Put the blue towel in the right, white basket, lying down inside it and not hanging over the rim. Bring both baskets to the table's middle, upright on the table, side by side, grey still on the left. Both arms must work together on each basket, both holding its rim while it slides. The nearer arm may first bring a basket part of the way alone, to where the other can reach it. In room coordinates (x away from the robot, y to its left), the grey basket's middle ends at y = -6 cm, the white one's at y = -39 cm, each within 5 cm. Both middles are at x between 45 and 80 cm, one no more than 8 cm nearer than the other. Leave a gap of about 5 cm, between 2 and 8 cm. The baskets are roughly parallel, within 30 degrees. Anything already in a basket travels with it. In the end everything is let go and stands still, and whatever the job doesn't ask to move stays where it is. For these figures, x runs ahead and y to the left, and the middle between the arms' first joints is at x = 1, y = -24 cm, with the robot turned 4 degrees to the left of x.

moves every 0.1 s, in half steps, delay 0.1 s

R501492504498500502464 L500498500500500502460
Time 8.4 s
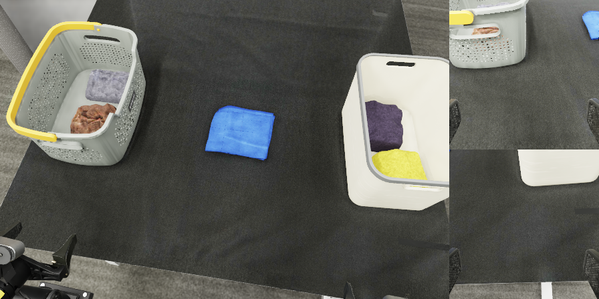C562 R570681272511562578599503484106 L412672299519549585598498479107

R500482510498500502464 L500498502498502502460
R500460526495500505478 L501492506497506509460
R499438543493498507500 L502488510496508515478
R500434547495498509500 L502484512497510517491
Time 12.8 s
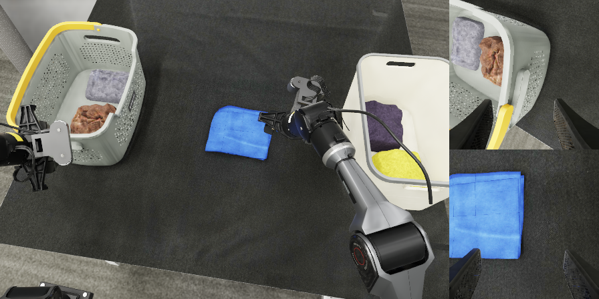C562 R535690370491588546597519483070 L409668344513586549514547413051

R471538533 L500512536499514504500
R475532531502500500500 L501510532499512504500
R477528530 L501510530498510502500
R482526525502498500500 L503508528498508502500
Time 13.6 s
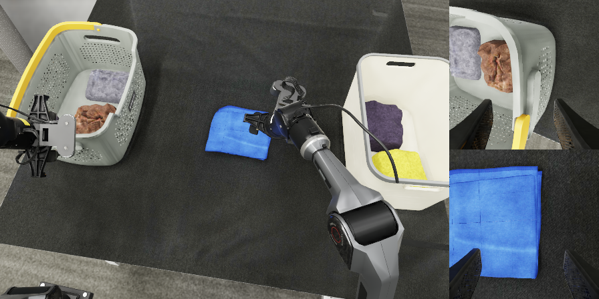C562 R528702376490590543596519482070 L408672351513589544499544410051

R489510516 L503504518
R490510516 L503504518500504498500
R494510513 L503504516
R498504511 L504502513
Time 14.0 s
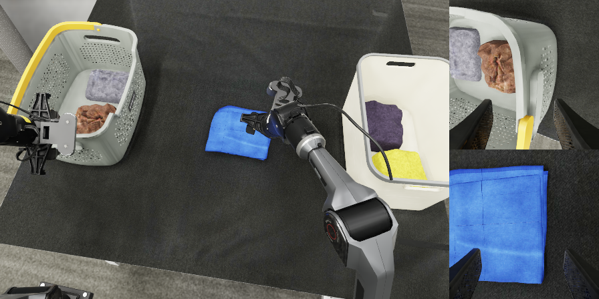C562 R526704378490590543596520482070 L407673353513589543496544410051

R498500511 L506500509
R498496511 L506498509
R498496511 L506498509
R499498508 L506498509
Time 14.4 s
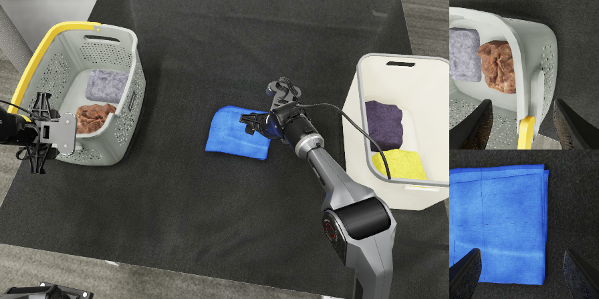C562 R526705378490590543596520482070 L407673353513589543496544410051

R499498508 L503500508
R499498508 L503500504
R499498506 L500500502
hold
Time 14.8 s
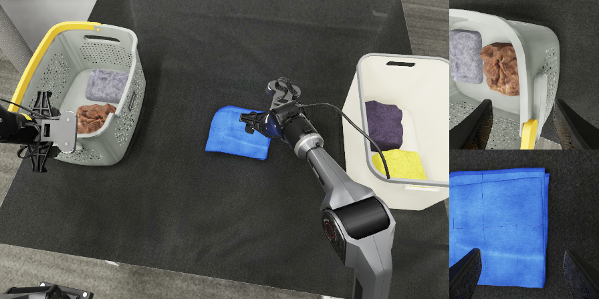C562 R526705379490589544596519482070 L408673354514589543497544410051

hold
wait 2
R505512503 L500506502496502501500
R505522505 L501514506494502501500
R510546512 L502528510486502500500
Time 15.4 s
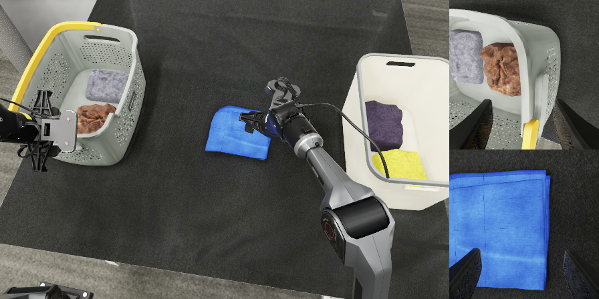C562 R526705380490589545596520483070 L408673355514589543496544410051

R519570517498502500500 L504542512480502499500
R521584519 L506552511473502498500
R523588518496504501500 L506556509471502497500
R518574513 L507550507473502498500
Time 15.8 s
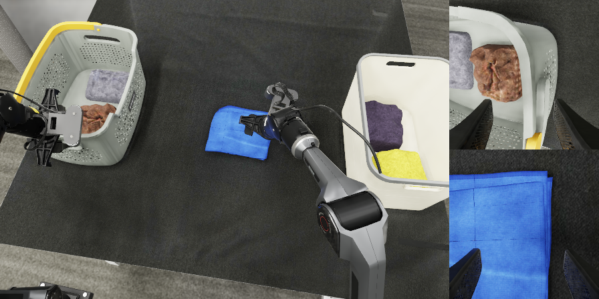C562 R526714383490589545596520482070 L408680358515593534496535407051

R512560508 L507542505475500498500
R508544501 L508528499482500499500
R508534499 L507516493488500500500
R509522494 L506508487492502499500
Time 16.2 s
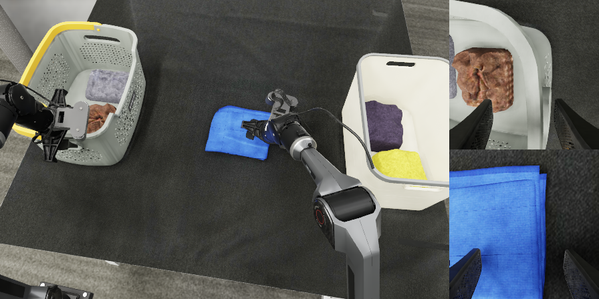C562 R528723385490589545596521481070 L408686361516595525497526404051

R509516494 L504502487494502499500
R509514494498502498460 L502502489494502501460
R511514492498502498460 L502502489494502501460
R511512492498502498460 L502502489496502501465
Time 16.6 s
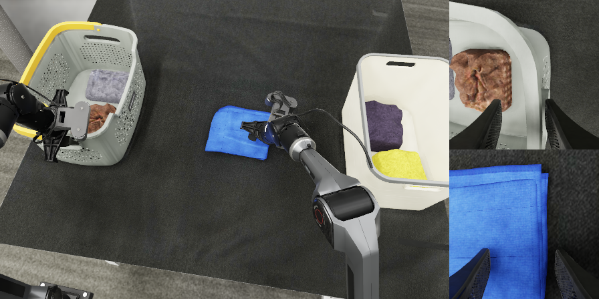C562 R527724385490588546596521482045 L408686360516596524497525403026

R511510492496502499464 L503502493498500500484
R506510489496500499477 L502500498500500500490
R502514488494500499492 L502500498500500500490
R502512489494500499492 L502500498500500500490
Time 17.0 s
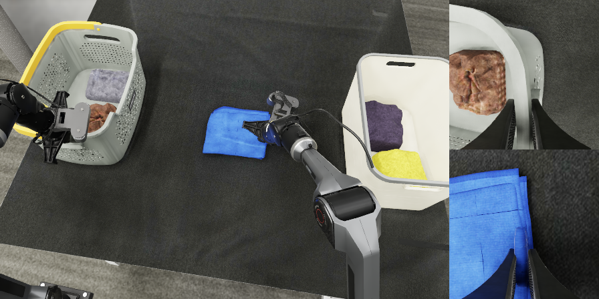C562 R529724386490588547596521481009 L409687359516596522497523403012

R502510489496500499492
R501490492
R497470492
R487442494
R479422497
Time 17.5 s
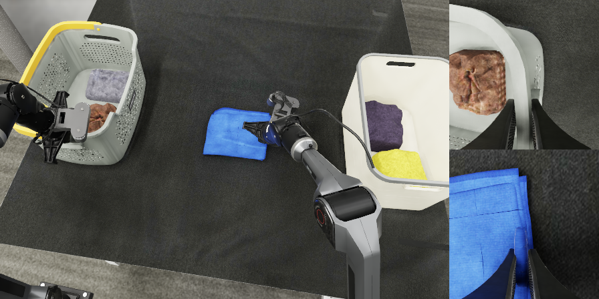C562 R529724384491589545596520480009 L409687359516596522497523403012

R473406507
R472408517509500505492
R475412518511500504492
R478420516511500504492
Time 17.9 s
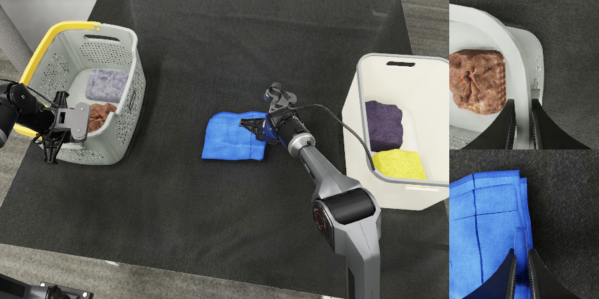C562 R527717382492591540596517479009 L409687359516596522497523403012

R480426515511500504492
R482430515511500506492
R485434517513500506492
R485438517513500506492
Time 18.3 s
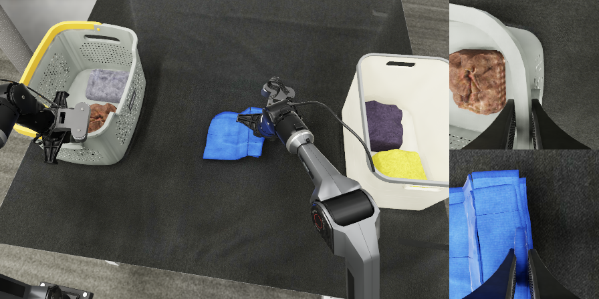C562 R525712382493592540596517480009 L409687359516596522497523403012

R485438517513500504492
R485438517511500504492
R487438516511502504492
R489444518511502504492
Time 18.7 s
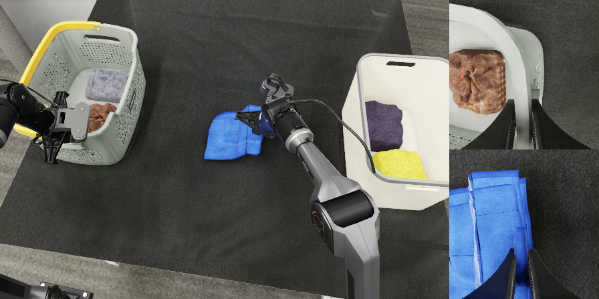C562 R524709382492591540597517480009 L409687359516596522497523403012

R490454516511500506492
R490460516511500504492
R492462515511500504492
R492462515511500504492
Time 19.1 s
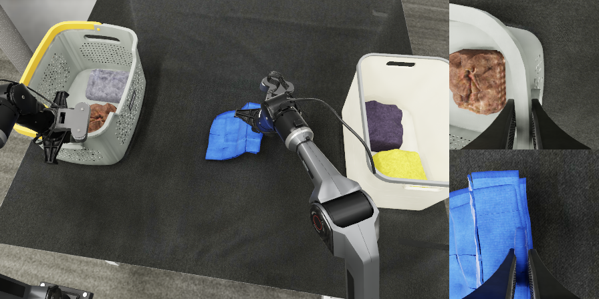C562 R523707382492591540596517480009 L409687359516596522497523403012

R492462515511500504492
R492466513511500504492
R494472511509500505492
R495484509507500503492
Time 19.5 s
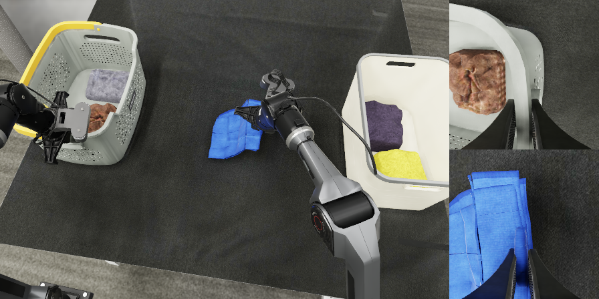C562 R523704383491590542596518480009 L409687359516596522497523403012

R497492507
R499498504
hold
hold
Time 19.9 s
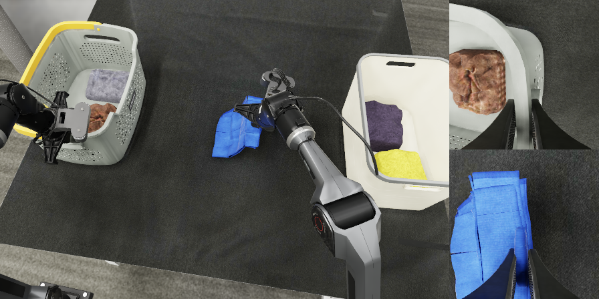C562 R522703384491589544596520481009 L409687359516596522498523403012

hold
hold
hold
R499486496502504502492
R499470494503508506492 L500498500
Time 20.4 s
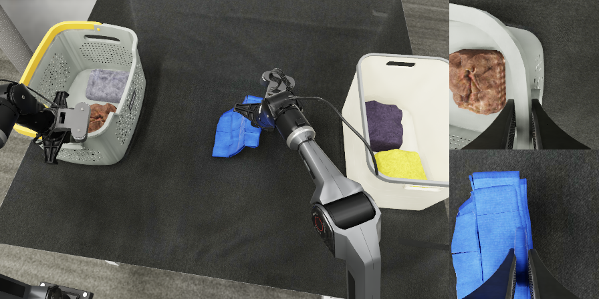C562 R522702384490589545596520481009 L409687359516596522498523403012

R498446490508514509492 L502496500
R500430486510518511492 L504492499
R499432484508518511492 L504492499
R503430481508520511492 L511490494500502498490
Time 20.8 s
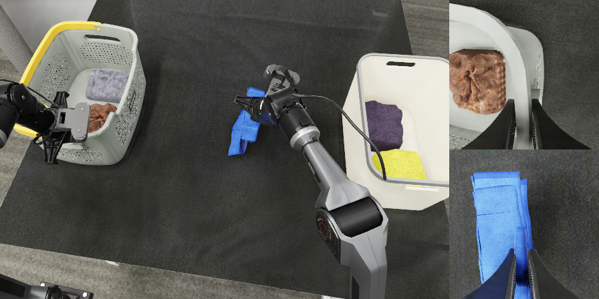C562 R521692383488586550593527475009 L409687359516596522497523403012

R507430479508520511492 L519490491
R510428476508522511492 L524490488501502496490
R511448480505518505492 L522490488
R513448480505518505492 L535490480501500494490
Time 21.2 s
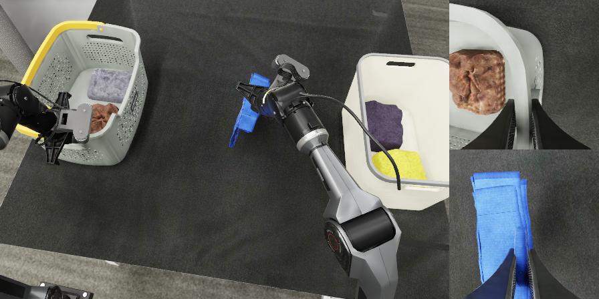C562 R521678382488580558587537467009 L410687359516596522496523403012

R517444479505518507492 L548490474498500490490
R518430477506522509492 L560490470498502488490
R517444481505518507492 L554490473498502488491
R519440483505518507492 L553490475500500488491
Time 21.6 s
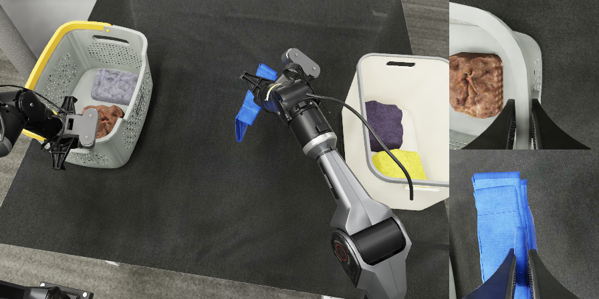C562 R523667379489577563580544460009 L415687355518596521495522403011

R523434482508518509492 L544492484502498489491
R527426481510522511492 L542490487505496491491
R524440484507518507492 L536490494505496491491
R530440483507518507492 L539490493506494489491
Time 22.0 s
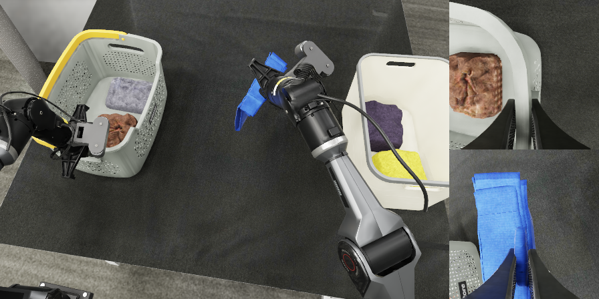C562 R526653376491572569571553454009 L423687349522596518493520402011

R535438482508520509492 L543490493506494487491
R541430479510522511492 L551490489506494487491
R536444484507518507492 L542490495506492487491
R544446484507518507492 L540490497504492487491
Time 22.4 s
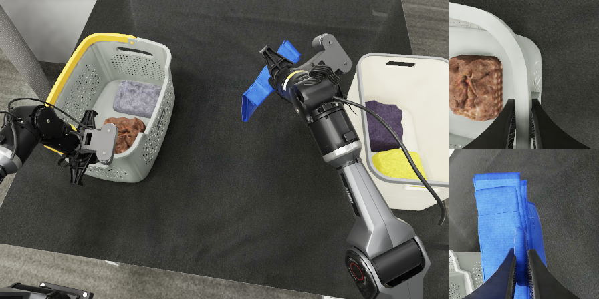C562 R530644374493568573564559451009 L428687346524595519492521403011

R552446485508520509492 L540490497504492487491
R560440484510524511492 L542490497504492487491
R553452489507520507492 L536490498504492487491
R561456488507520507492 L529490503504492489491
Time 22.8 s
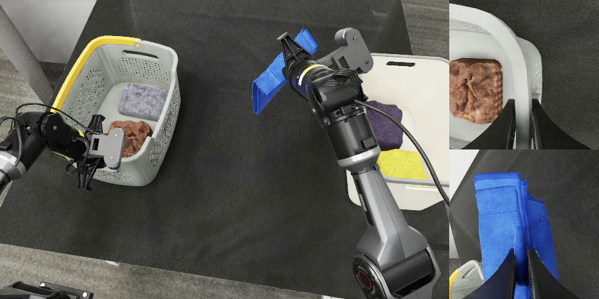C562 R537632371496562579554568450009 L433687343527594518492521403011

R571460488508522509492 L525490506504492489491
R581458486508526511492 L521490507505492491491
R565470489506520509492 L518490509505492491491
R568476493508520509492 L516490510505492491491
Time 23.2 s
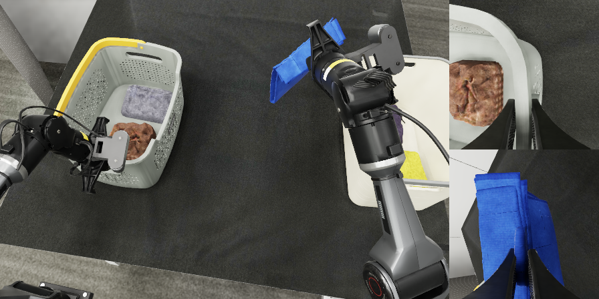C562 R547624369501557582543574448009 L435687342528594518492522403011

R578480493508520509492 L512490512505492491491
R586480494510522512492 L512490512505492491491
R566488497508516509492 L510490512505492493491
R565496501508516509492 L510490512505492493491
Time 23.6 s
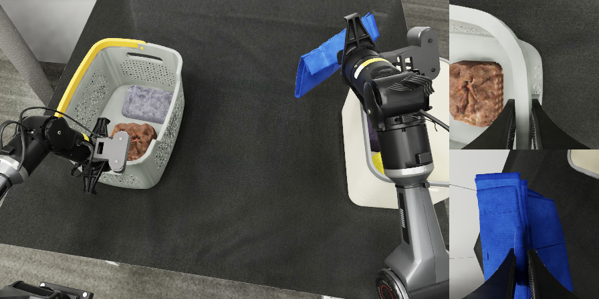C562 R558620367507553585534579448009 L436687342529594519492522403011

R573502502506518509492 L508490513505492493491
R586504504508522511492 L506490513505494495491
R567504503506518509492 L504492512503494495491
R570506506505518507492 L502492510
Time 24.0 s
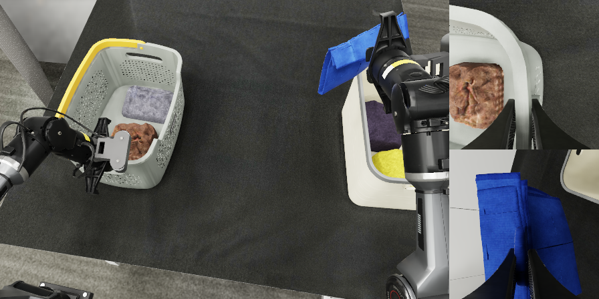C562 R570619367513549586523583449009 L437687342530593519494522403011

R576510507503520506492 L500494510
R589514509503524506492 L497494509
R570514508503518504492 L497494507
R571518510501520504492 L497496507
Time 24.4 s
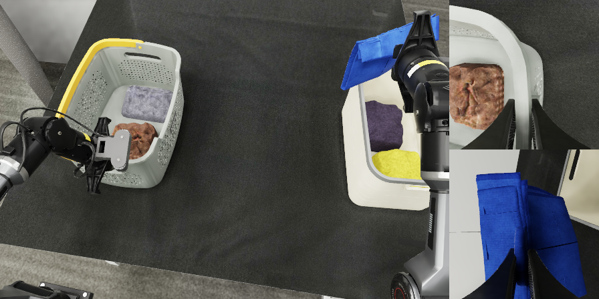C562 R583618367521547586514585450009 L438687342531593520496522403011

R575520514499522504492 L497496507
R588522518499524504492 L497496507
R574522518498520502492 L497496505
R572530520496520503492 L499496504
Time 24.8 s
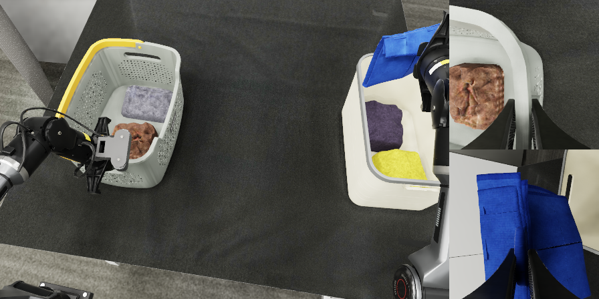C562 R594619367530546584506586450009 L438687342531593520496522403011

R575536524496520503492 L499496504
R579538525496520501492 L498498502
R568558531492516499492 L496498503
R555572537488514500492
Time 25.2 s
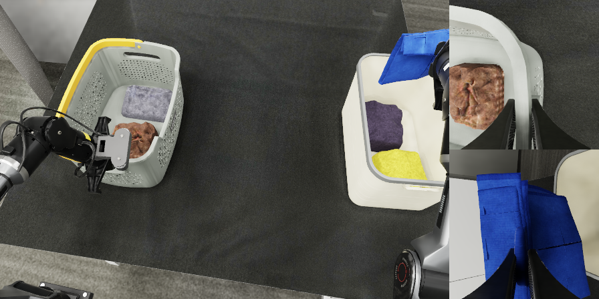C562 R605624370537548580499586449009 L438686342532593520497522402011

R545578539488510500492
R535586539486506500492
R527590540486504498492
R523596539482502499492
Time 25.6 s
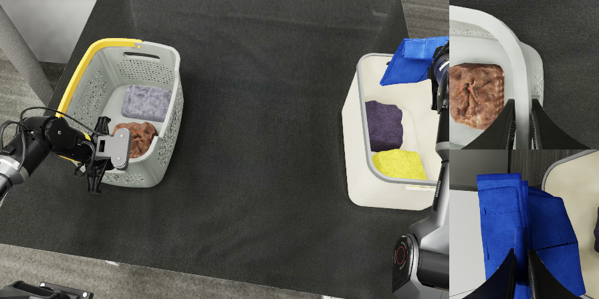C562 R610634375540552576495583445009 L438686342532593520497522403011

R519582531484502499492
R517586530484502499492
R517590532484502499492
R518598534481502497492
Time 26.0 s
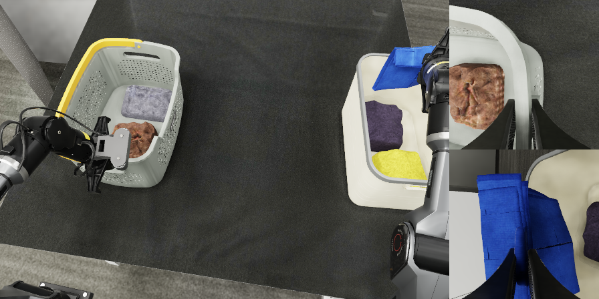C562 R612645380540557572494580440009 L438686343532593520497522403011

R515584526484502499492
R511588518480500499492
R511592514478500500492
R510604512473500498492
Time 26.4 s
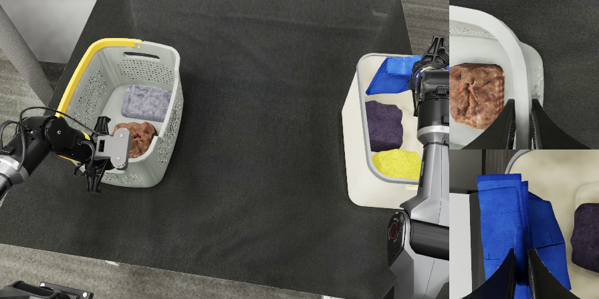C562 R613657384540563567493575434009 L438686343532593520497522403011

R509586507477500498492
R509588492473500498492
R507592479469500499492
R505604471464500500492
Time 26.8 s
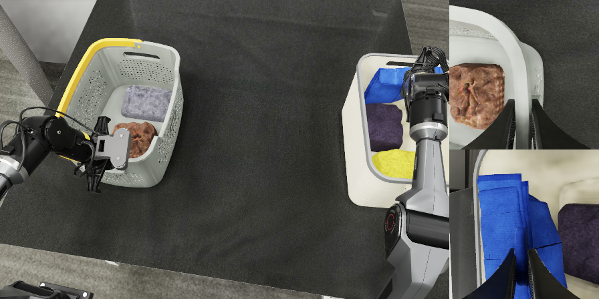C562 R614668385539569561493569428009 L438686343532593520497522403011

R505610459460500501492
R503608447458500501492
R503594445462500500492
R501588435462498500492
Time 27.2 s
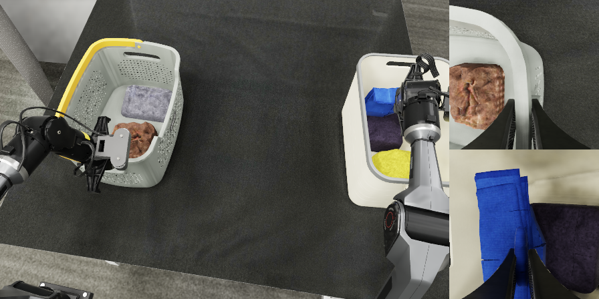C562 R613681380538578549492556418009 L438686343532593520497522403011

R500586427461498498492
R500572429463498498492
R502564429465500500492
R503558433467500499492
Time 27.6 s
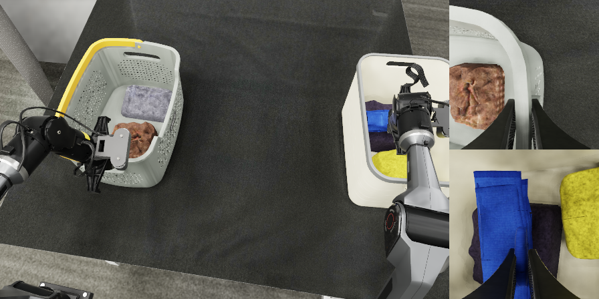C562 R612693371537586536492541409009 L438686343532593520497522403011

R502552437471500499492
R504542449475500498492
R505538455478500500492
R503536459480500499492
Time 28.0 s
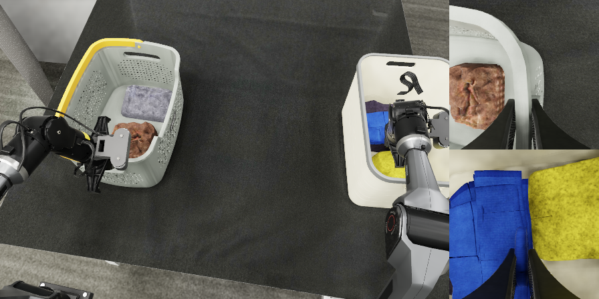C562 R611700364536590526492531405009 L438686343532593520496522403011

R504534463482498499492
R506530464482500499492
R507526468484500499492
R507524468484500499492
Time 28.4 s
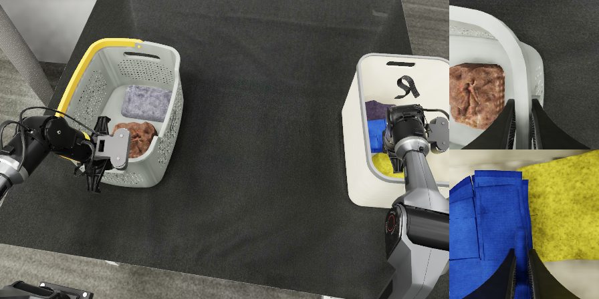C562 R611703362535591523492527404009 L438686343532593520496522403011

R507528468484500499492
R509530466484500499492
R509526470486500498492
R508522474486500498540
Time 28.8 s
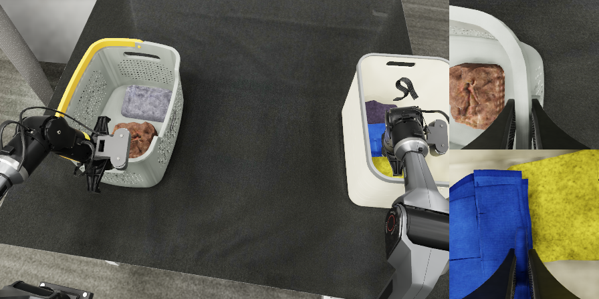C562 R610705360535592520492525403009 L438686343532593520496522403011

R509516478488500498540
R511514480489500498531
R509514480489500498511
R509514480489500498500
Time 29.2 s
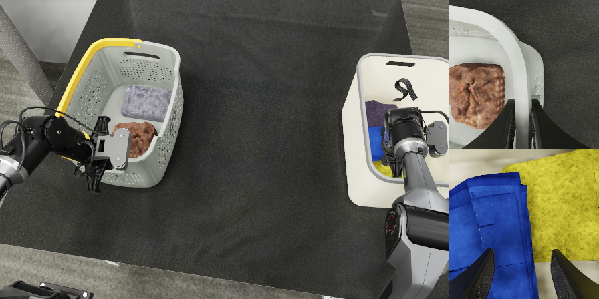C562 R611705359535592519492524403049 L438686343532593520496522403011

R507514483489500498500
R506512487492500499500
R503510493
R502508498
